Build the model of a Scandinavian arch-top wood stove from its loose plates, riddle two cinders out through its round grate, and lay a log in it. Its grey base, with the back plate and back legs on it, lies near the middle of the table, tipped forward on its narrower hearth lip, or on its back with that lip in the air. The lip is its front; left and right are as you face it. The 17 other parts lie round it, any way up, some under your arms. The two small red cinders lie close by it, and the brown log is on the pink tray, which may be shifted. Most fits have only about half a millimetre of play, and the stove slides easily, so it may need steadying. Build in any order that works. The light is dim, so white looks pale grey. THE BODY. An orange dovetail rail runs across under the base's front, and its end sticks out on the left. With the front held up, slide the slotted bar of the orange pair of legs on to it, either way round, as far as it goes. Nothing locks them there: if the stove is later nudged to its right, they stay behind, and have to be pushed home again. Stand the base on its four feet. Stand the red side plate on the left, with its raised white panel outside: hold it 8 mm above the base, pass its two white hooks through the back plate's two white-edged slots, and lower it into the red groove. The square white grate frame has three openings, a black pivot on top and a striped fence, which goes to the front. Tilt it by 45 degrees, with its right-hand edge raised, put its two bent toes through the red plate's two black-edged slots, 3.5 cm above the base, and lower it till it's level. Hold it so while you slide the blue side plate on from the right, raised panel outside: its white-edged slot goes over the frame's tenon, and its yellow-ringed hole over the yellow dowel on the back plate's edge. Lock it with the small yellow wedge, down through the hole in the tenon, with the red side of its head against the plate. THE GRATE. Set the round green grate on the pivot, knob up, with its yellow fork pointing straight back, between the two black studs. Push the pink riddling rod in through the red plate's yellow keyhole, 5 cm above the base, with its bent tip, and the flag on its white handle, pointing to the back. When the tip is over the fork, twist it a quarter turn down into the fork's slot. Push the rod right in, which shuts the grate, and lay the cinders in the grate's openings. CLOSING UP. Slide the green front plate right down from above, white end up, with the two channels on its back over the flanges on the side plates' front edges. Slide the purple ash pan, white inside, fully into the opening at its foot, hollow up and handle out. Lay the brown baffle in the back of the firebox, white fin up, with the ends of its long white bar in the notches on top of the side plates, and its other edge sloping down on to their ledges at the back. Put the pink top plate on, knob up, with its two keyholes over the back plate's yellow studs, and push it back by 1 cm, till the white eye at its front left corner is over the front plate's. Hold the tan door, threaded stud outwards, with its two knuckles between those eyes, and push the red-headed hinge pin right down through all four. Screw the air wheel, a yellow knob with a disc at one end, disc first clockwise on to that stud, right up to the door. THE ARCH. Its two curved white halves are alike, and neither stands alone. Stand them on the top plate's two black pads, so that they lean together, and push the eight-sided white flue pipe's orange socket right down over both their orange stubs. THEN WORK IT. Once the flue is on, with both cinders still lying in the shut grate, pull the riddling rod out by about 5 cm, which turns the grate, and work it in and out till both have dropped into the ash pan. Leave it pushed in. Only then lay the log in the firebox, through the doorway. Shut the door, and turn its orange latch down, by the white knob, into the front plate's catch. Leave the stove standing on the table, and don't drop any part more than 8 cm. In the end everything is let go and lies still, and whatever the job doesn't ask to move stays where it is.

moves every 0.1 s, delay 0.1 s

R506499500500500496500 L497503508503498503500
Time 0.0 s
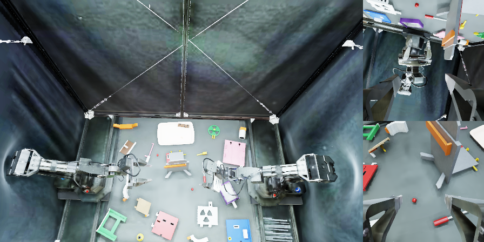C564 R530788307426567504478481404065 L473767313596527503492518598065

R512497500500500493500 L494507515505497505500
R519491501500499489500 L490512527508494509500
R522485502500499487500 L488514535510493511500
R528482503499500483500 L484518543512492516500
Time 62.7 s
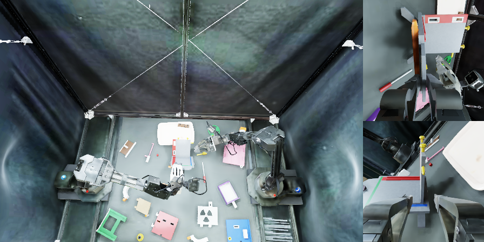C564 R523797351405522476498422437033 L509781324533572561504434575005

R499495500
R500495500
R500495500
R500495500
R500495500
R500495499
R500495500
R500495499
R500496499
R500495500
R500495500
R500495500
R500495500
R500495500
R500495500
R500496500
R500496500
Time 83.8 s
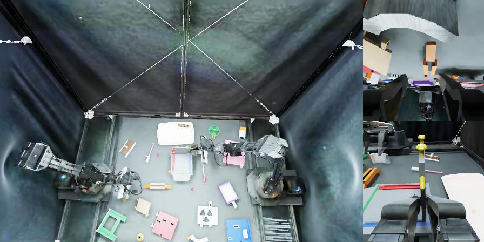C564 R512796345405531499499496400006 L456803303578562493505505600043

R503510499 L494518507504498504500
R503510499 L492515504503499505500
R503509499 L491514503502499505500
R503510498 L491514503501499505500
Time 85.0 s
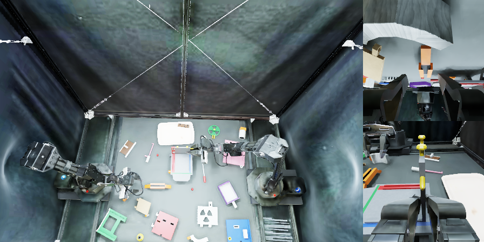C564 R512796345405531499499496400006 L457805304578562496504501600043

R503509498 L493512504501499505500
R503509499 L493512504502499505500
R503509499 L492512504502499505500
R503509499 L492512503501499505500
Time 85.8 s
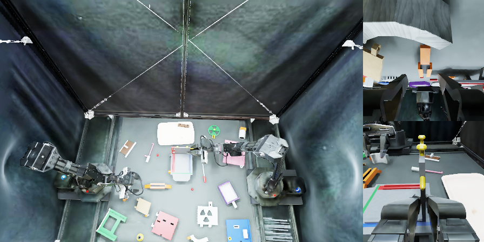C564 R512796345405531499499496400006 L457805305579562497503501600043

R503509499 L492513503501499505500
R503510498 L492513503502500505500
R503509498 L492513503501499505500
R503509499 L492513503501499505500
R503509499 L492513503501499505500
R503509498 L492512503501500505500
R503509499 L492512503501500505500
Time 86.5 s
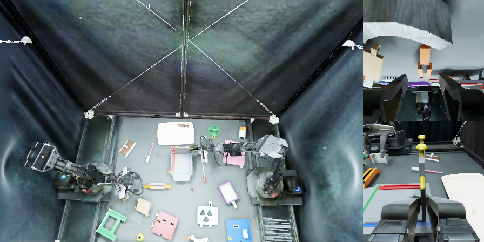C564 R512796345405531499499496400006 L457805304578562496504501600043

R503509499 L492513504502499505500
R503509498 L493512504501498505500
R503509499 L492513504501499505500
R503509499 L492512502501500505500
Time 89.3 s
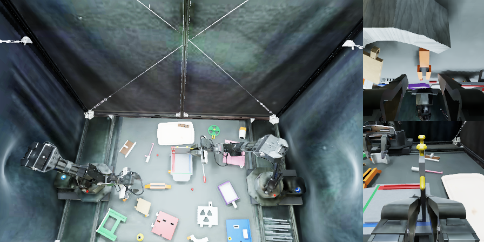C564 R512796345405531499499496400006 L456806305578563497503501600043

R503510498 L494509502501500503500
R503510498 L493511502501500504500
R503509499 L493511503501500505500
R503510498 L493511503501499505500
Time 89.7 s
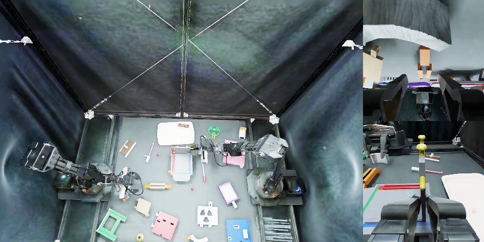C564 R512796345405531499499496400006 L456805304578562497504500600043

R503509499 L493512503501499505500
R503509499 L494511503501499504500
R503509499 L494511503501499504500
R503509499 L494511503501499504500
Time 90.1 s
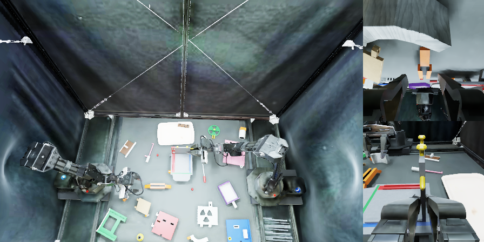C564 R512796345405531499499496400006 L456805305578563497504501600043

R503510498 L493511503501499504500
R503510498 L493511503501499504500
R503510498 L493512503501499505500
R503509499 L493512503501499505500
R503509499 L493512503501499505500
R503509499 L493512503501499504500
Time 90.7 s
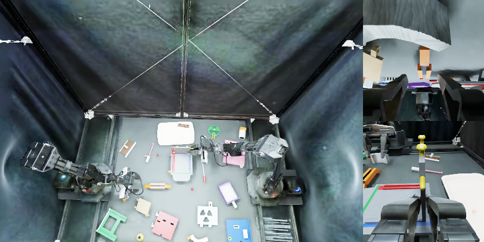C564 R512796345405531499499496400006 L456805305578562497503501600043

R503510498 L493511502501500504500
R503509499 L493511503501500504500
R503510498 L492512503501499505500
R503510498 L492513504501499505500
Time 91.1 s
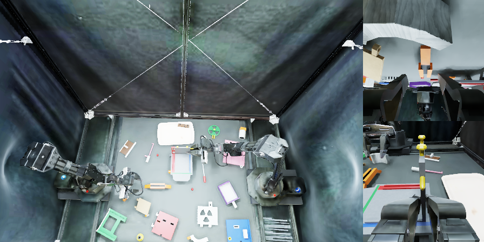C564 R512796345405531499499496400006 L457805304578562496504501600043

R503510498 L492513504501499505500
R503510498 L493512503501499505500
R503510498 L493512504501498505500
R503510498 L492512504501499505500
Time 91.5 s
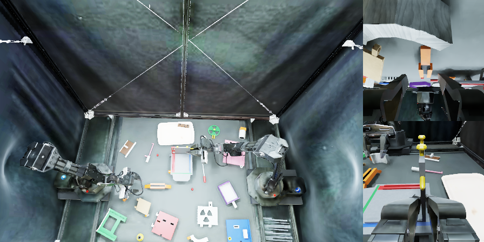C564 R512796345405531499499496400006 L456805305578562497503501600043

R503510498 L493511503502499504500
R503510498 L493512503502499505500
R503510498 L493511503501499505500
R503509499 L493512502501500505500
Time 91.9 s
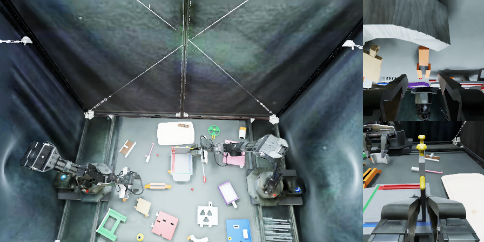C564 R512796345405531499499496400006 L456805305578562498503501600043

R503509499 L494511502501500504500
R503510498 L494511503501499504500
R503510498 L494511503501499504500
R503509499 L493511503501499504500
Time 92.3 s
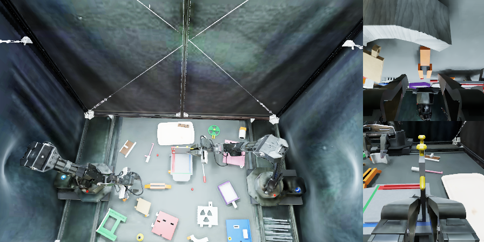C564 R512796345405531499499496400006 L456805305578562497504501600043

R503510498 L494511503501499504500
R503510498 L499518504501498504500
R503509499 L505523504500498504500
R503510498 L504521504501498504500
R503510498 L504518504501499504500
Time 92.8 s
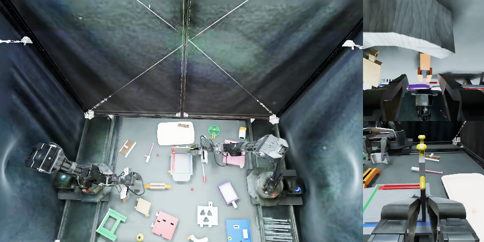C564 R512796345405531499499496400006 L458809305578563497503501600043

R503509499 L505518503501499503500
R503510498 L502516503501499503500
R503509498 L502515503501499503500
R503510498 L502515504501499503500
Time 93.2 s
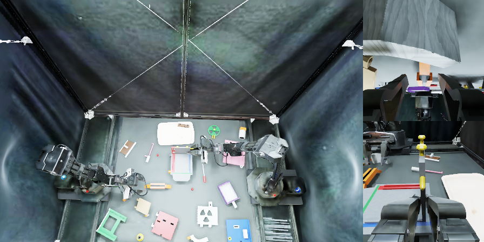C564 R512796345405531499499496400006 L461811304578563497503501600043

R503510498 L501513504501498503500
R503510498 L500513504501498503500
R503509499 L501514503500499503500
R503510498 L501514503500499503500
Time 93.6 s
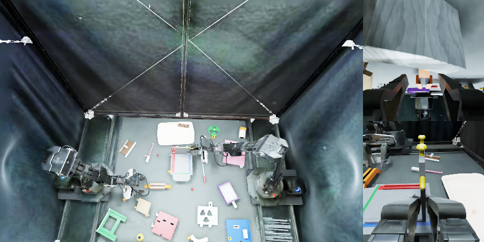C564 R512796345405531499499496400006 L462813305578563497503500600043

R503509499 L499511504501499503500
R503510498 L496510504501499504500
R503510498 L493510504501499504500
R503510498 L490511503501500504500
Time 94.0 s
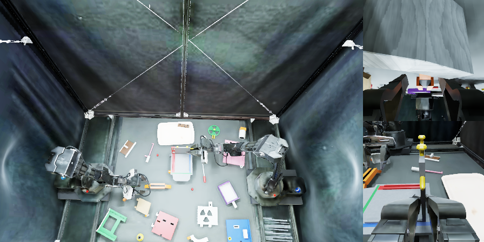C564 R512796345405531499499496400006 L463813304578563497503501600043

R503510498 L490510503501499504500
R503510498 L491510504501499504500
R503510498 L490511504501499504500
R503510498 L490511504501499504500
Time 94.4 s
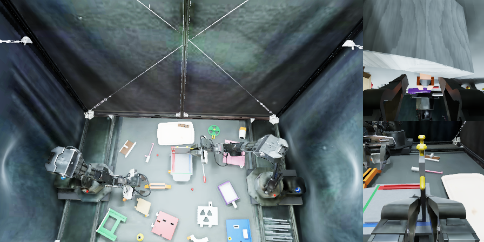C564 R512796345405531499499496400006 L464813304578562496504501600043

R503510498 L490511504501499504500
R503509499 L490511504501499505500
R503510498 L490511504501499505500
R503509499 L490511504501499505500
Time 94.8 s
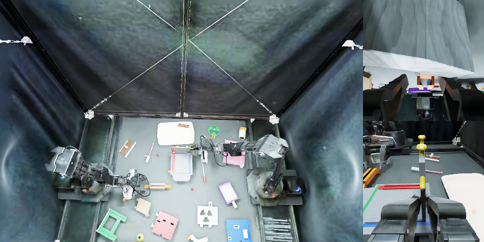C564 R512796345405531499499496400006 L464813304578562496504501600043

R503510498 L491510504501498504500
R503510498 L491510504501498504500
R503510497 L491510504501499504500
R503510498 L492510503502500504500
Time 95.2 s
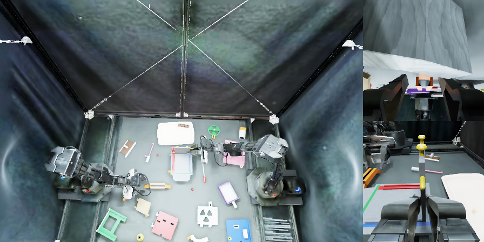C564 R512796345405531499499496400006 L463813305578563497503501600043

R503510498 L491510503501500504500
R503509498 L491510503501500504500
R503510498 L491510503501499504500
R503510498 L491510504501499504500
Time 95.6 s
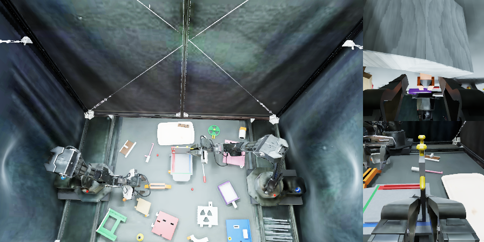C564 R512796345405531499499496400006 L463813304578563496504500600043

R503509499 L491510504501499504500
R503510498 L491510504501499504500
R503510498 L491510504501498504500
R503510498 L491510503501499504500
R503510498 L491510503501499504500
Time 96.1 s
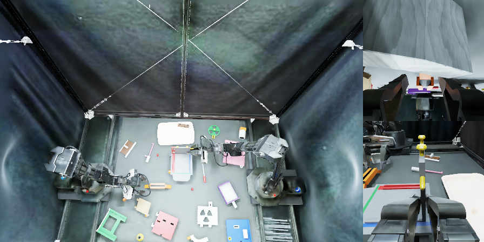C564 R512796345405531499499496400006 L463813305578563497503501600043

R503510498 L492510503501499504500
R503510498 L492510503501499504500
R503509499 L492510503501500504500
R503510498 L492510503501500504500
